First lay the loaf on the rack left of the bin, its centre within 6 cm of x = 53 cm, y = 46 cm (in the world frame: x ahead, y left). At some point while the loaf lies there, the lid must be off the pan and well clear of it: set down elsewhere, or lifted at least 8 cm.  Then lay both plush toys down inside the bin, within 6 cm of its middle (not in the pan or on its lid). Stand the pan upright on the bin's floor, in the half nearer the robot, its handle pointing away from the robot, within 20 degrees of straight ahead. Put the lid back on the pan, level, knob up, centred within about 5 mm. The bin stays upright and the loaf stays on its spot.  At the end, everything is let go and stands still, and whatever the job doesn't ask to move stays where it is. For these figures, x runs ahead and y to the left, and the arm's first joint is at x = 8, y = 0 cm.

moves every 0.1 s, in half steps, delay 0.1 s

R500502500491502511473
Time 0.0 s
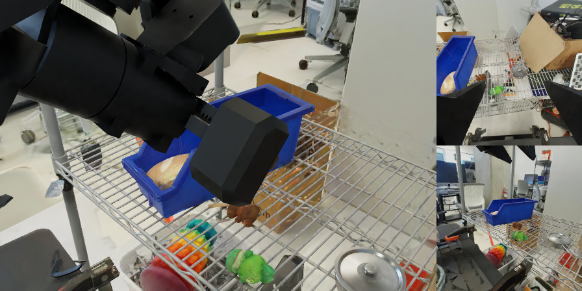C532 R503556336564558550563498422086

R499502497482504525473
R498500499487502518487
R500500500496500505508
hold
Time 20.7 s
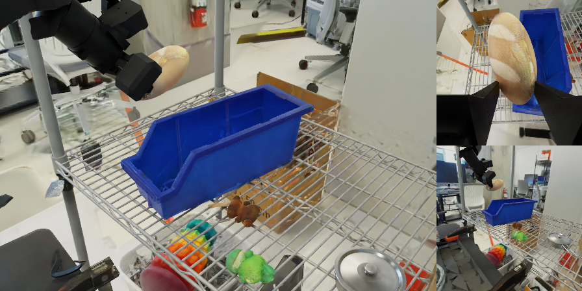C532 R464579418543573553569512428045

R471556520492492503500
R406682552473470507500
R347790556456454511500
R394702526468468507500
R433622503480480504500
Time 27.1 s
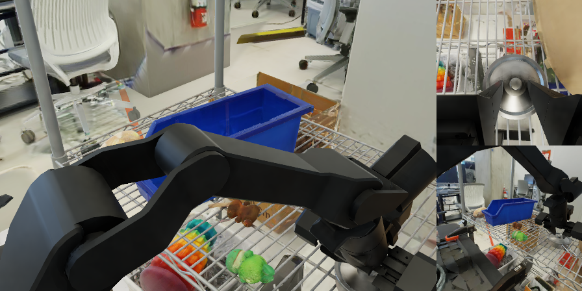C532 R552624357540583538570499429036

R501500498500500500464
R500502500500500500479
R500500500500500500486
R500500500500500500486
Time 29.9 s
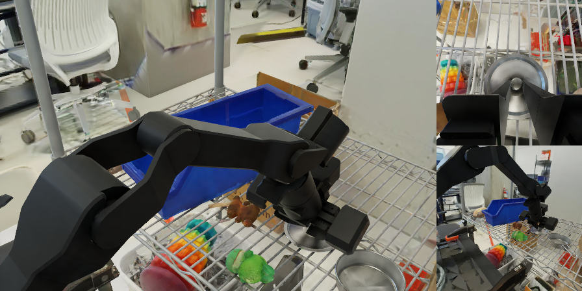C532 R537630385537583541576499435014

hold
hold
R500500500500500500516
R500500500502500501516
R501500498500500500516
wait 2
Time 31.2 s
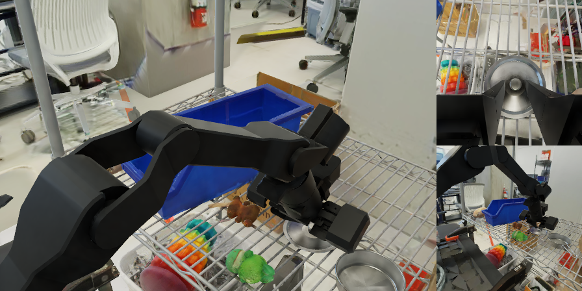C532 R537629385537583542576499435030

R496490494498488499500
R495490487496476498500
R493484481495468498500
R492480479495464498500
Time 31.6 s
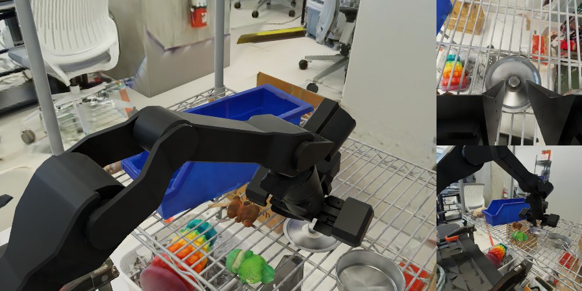C532 R536626383533583544583497444030

R492482479495464498500
R490480478497464497540
R491482476497464497540
R491482476495464498528
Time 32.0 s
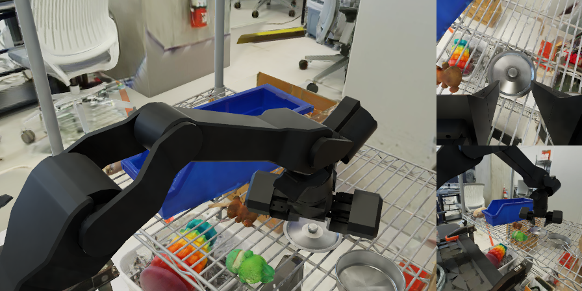C532 R534622378522584549594494467055

R491480476495464498506
R492478474495464498500
R492480474495464498500
R493480473495464498500
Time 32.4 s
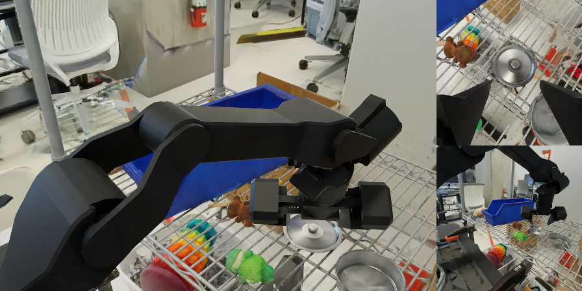C532 R533618373511586551599492491071

R491482472495464498500
R494488484496478498500
R498496495498492499500
hold
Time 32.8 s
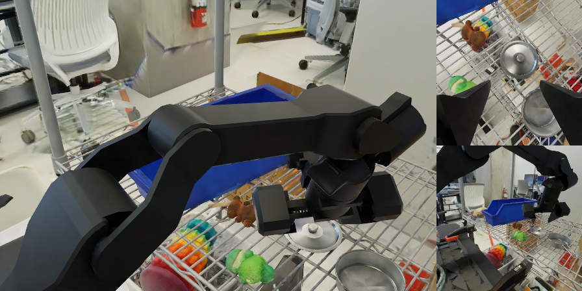C532 R532614368502587550599491511071

hold
hold
hold
R493504497500496500500
R477506492496484500500
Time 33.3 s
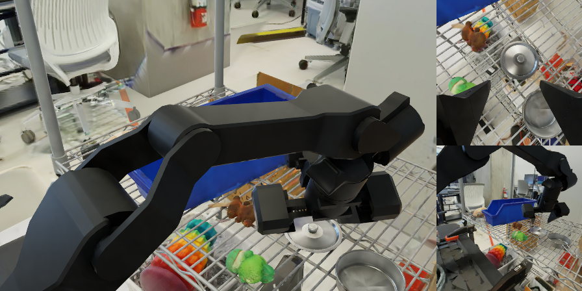C532 R531615368502587550599492511071

R456512485489470500500
R437512478486456498500
R427512473485450500500
R426510471488448503500
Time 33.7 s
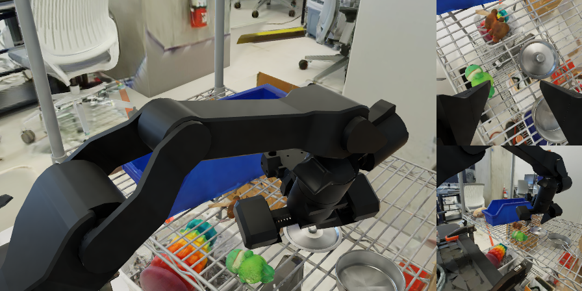C532 R522616364491590543594493534071

R433508469489452504500
R445504475492460503500
R465500484495474502500
R485500493499490502500
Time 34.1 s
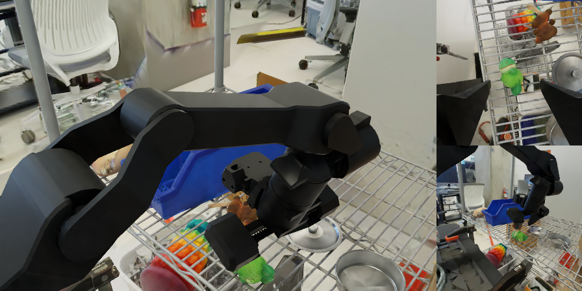C532 R510617358477592532579498561071

hold
hold
hold
hold
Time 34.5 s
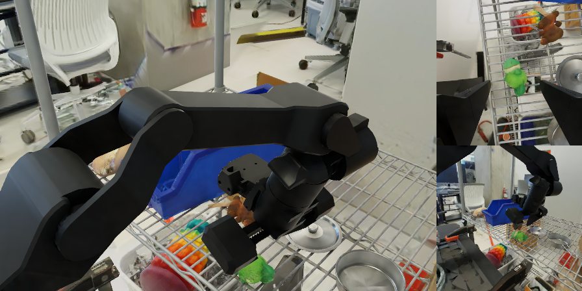C532 R509617357476592531577499563071

hold
R502526505
R505574509
R502588510
R500552504
R502510501
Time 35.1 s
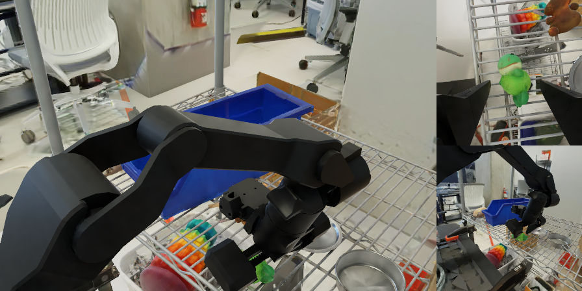C532 R510629359476592532577498563071

hold
hold
hold
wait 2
R500502500498500499460
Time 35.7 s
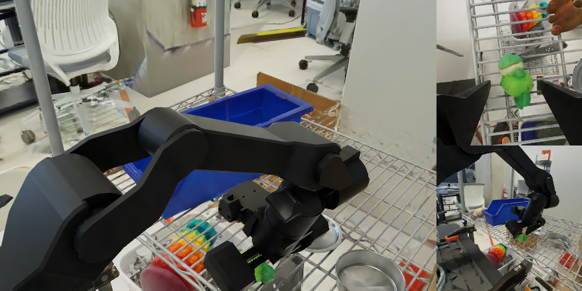C532 R509630358475592531577499563071

R500500500500500500460
R500500500500500500460
R498502499500500500465
R500500500500500500470
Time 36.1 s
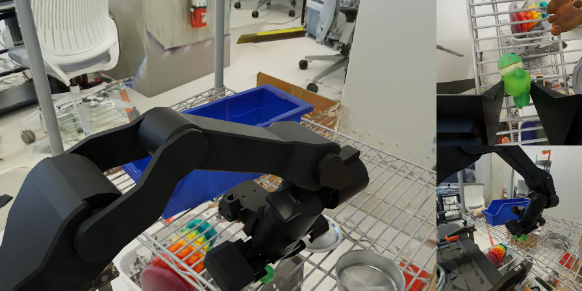C532 R509630358476592531577499563031

R500500500500500500470
R501498503500500500470
R493486510502502496490
R491470520504504491490
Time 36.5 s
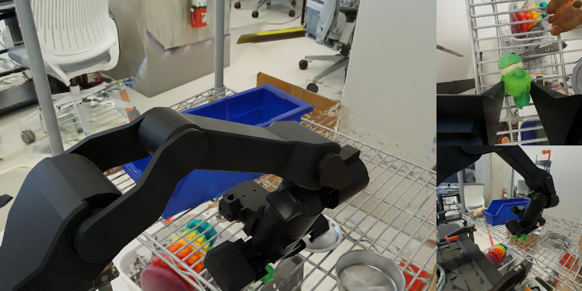C532 R509629359476592531578499563030

R480444539507508484490
R474424552511510481490
R467418562512512479490
R469418563512512479490
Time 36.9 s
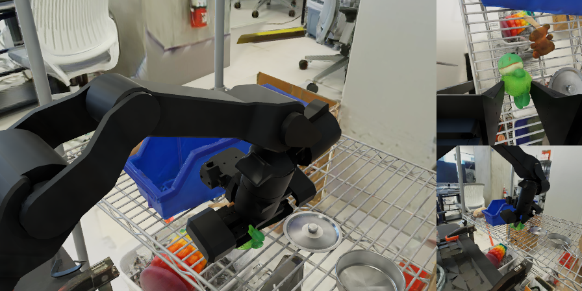C532 R506618368488592538580486559030

R469422563512512479490
R466422566513512477490
R465424568513514477490
R466424570512512479490
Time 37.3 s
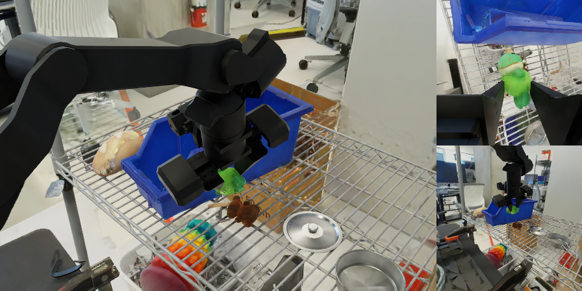C532 R499603381506589545581469550030

R466428570510512478490
R464428569510512478490
R463432571512512479490
R462434573511512481490
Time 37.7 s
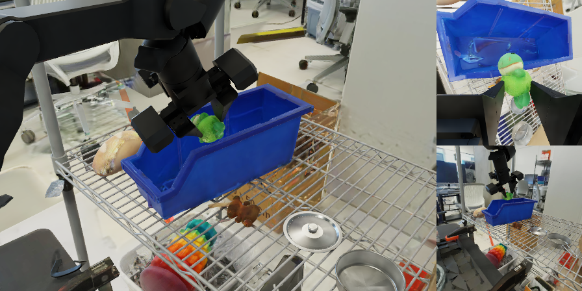C532 R493589396524583550578453541030

R478462545506508487490
R492488514
R503504497
hold
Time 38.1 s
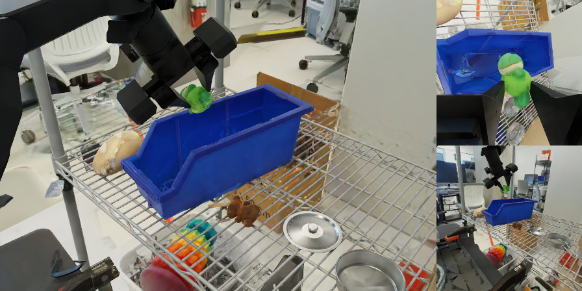C532 R489583404532580551576446536030

hold
hold
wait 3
R507514514502500501490
R522550547506500501490
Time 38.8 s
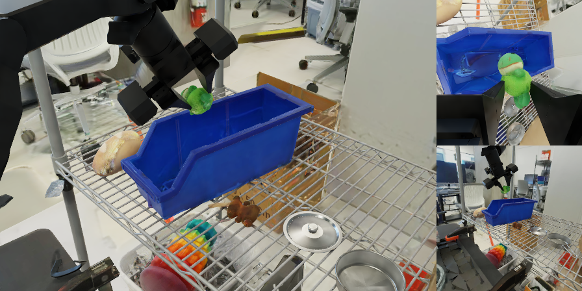C532 R489583404532579552576446535030

R540598582511500500490
R549636599515502500490
R548646592515502500490
R538630572513502499490
